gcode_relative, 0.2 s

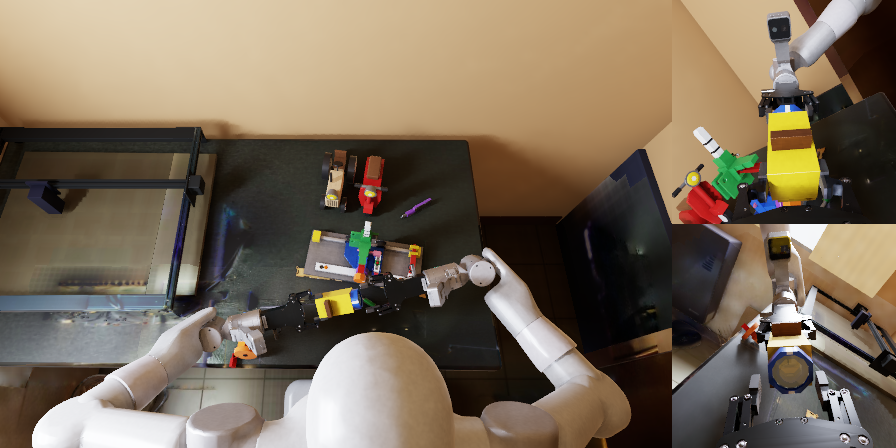R 314 -25 187, -23 97 -10, 82 25 51, 51. L 295 95 166, 22 -97 8, -83 -23 -51, 46. Camera 36 52 1191, 42 0 -91, 0 -100 0

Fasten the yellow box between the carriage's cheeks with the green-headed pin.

T1 G91 G1 X1.5 Y-7.3 Z-3.0 A-1.6 B-3.0 C2.3 S25.7
T2 G91 G1 X-0.4 Y8.2 Z5.0 A0.1 B1.8 C2.3 S1.1
